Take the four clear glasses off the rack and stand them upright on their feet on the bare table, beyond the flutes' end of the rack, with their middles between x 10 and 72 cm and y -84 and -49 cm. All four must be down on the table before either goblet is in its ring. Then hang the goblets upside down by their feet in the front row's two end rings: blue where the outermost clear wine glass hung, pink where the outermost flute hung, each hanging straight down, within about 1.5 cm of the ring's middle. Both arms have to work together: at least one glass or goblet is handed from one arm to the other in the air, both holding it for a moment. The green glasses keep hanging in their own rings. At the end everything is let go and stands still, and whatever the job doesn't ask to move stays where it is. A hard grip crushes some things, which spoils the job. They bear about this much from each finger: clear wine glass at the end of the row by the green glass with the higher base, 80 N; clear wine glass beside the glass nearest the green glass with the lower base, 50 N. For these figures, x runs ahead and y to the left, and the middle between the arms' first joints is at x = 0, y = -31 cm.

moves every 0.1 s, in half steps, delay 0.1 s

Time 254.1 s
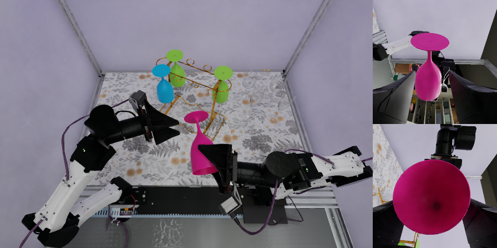C560 R506632301401508513492400500078 L490629323594502533502400502056

R504470513499510515490 L505490512
R504472515500510513490 L504490513
R505472516499510515490 L505490512
R504472513499510515490 L507490513
R504472513499510515490 L507490513
R504474513500510513490 L505490512
R504474515500510513490 L504490513
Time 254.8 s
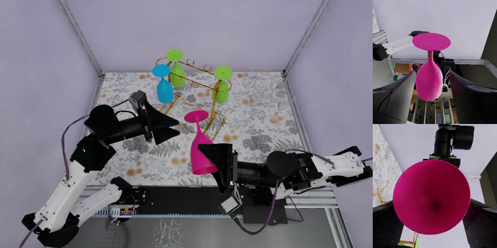C560 R506632301401507513493400500078 L490629323594502533502400502056

R505474516500510513490 L504490513
R504474515500510513490 L507490513
R504474513498508513490 L507490513
R504474513498508513490 L506490514
R504474513498510513490 L504490513
R505474516500510513490 L504490513
R505474516500510513490 L505490512
R504474513500510513490 L506490514
R505474516498510513490 L506490514
R505474516498510513490 L507490513
R504474513498510513490 L505490512
R504474513500510513490 L505490512
R505474516500510513490 L505490512
R505474516500510513490 L507490513
R506468519498512517490 L507490513
R507462521499514520490 L506490514
R508458524498514521490 L504490513
R509456527498514521490 L505490512
R509466522498512517490 L505490512
R507476517498510513490 L505490512
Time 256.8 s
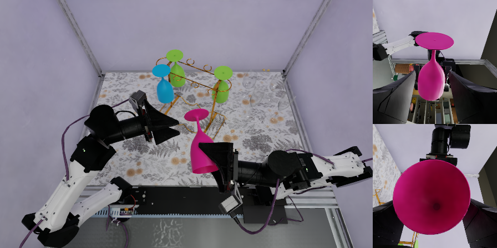C560 R506630302401504515496400500078 L490629323594502533502400502056

R504482509499508511490 L507490513
R505488507499506506490 L507490513
R505488507499506506490 L507490513
R504488509501508507490 L504490513
R504486509500508509490 L504490513
R505484512500508509490 L505490512
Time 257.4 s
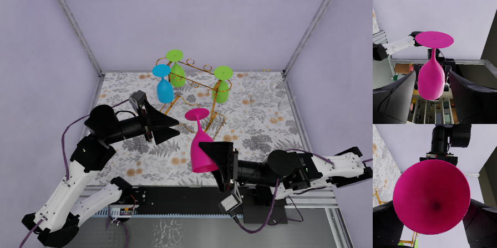C560 R506630302401505514495400500078 L490629323594502533502400502056

R505486512500508509490 L504488509504498496500
R505486512500508509490 L503488508504498496500
R505486512500508509490 L503488508504498496500
R505484512500508509490 L504488509504498496500
R505486512500508509490 L506490510
R505486512500508509490 L504490509
R505486512500508509490 L504490511505498498500
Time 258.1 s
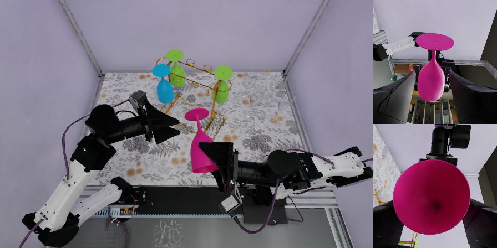C560 R506630301401505514495400500078 L490629323594502534502400503056

R505486512500508509490 L504490511505498498500
R505486512500508509490 L504490509
R505486512498508508490 L504488506506500496500
R504488511499508506490 L504488506506500496500
R503494508500506504490 L505490507506500496500
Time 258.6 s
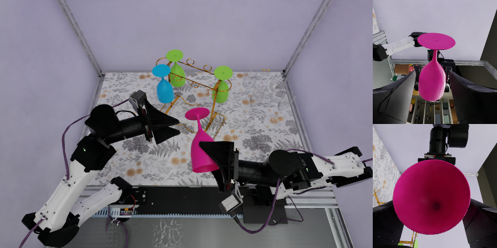C560 R506629302401503515497400500078 L490629323594502534502400503056

R501496507501506503490 L505490507505498498500
R500496504 L504490509506498496500
R500498504 L504490509506498496500
R500498504 L503490508506498496500
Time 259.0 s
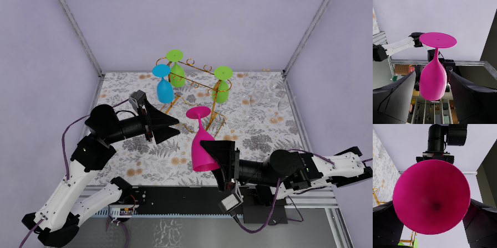C560 R506629302401502516498400500078 L490629324594502534502400503056

R499498506 L504490509
R500500504 L504490509
R500500504 L506492510
R500498504 L504492509
R500500504 L504492509
R500500504 L504492509
R500500504 L519490512506500496500
R500500504 L533488514509498496500
R500500504 L551486514512498495500
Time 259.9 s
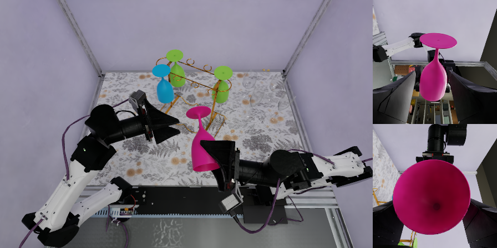C560 R506629302401502516498400500078 L491629323594502534501400502056

R500500504 L558482518514496494500
R500500504 L543480521515492492500
L537476521516490490500
L530472515519490489500
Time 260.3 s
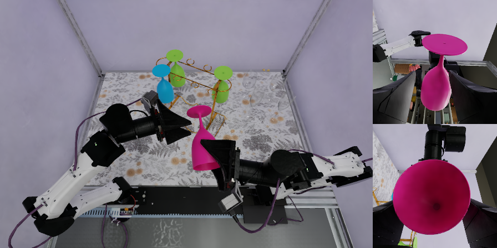C560 R506628303402501517499400500078 L500630324595503532503400503056

L528470512519492489500
L530478511515492492500
L527480513513492493500
L524478510513492491500
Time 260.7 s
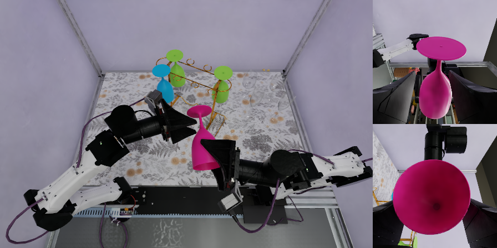C560 R506628303402501518499400500078 L504629324594501534501400500056

L520478510513494491500
L518476509513494491500
L521478508513494493500
L521482506511496492500
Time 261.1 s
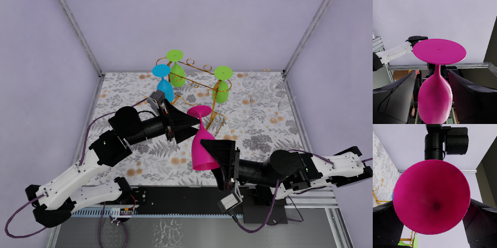C560 R506628303402501518499400500078 L506629324593499536500400498056

L515480505511496492490
L509478509511496492490
L505480507511496492493
L506482505510498494500
